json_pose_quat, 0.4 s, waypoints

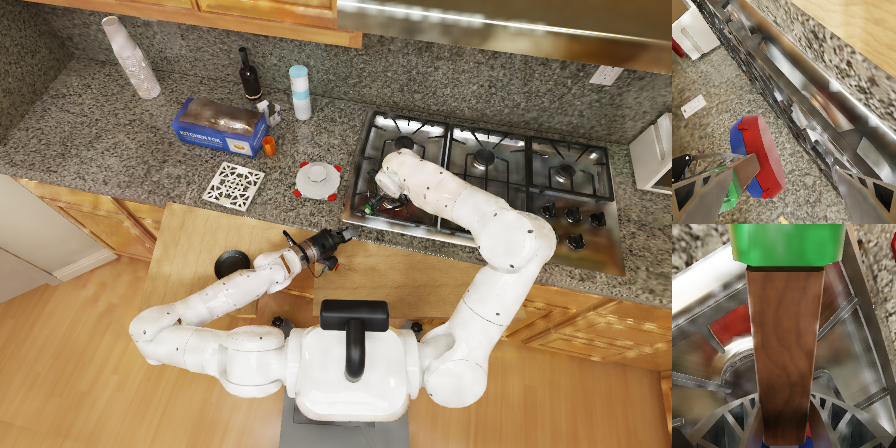R 535 -103 119, 40 2 -92, 59 76 27, 22. L 432 0 75, 62 -75 -22, 33 51 -80, 58. Camera -111 20 1102, 47 3 -88, 3 -100 -1
{"right": {"position": [0.535, -0.103, 0.119], "rotation": [0.189, 0.338, 0.919, 0.080], "gripper": 0.022}, "left": {"position": [0.432, 0.000, 0.075], "rotation": [0.380, -0.028, 0.780, -0.496], "gripper": 0.058}}

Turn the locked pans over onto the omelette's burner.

{"right": {"position": [0.531, -0.132, 0.143], "rotation": [0.166, 0.359, 0.882, 0.257], "gripper": 0.000}, "left": {"position": [0.425, -0.035, 0.118], "rotation": [0.275, -0.151, 0.761, -0.568]}}
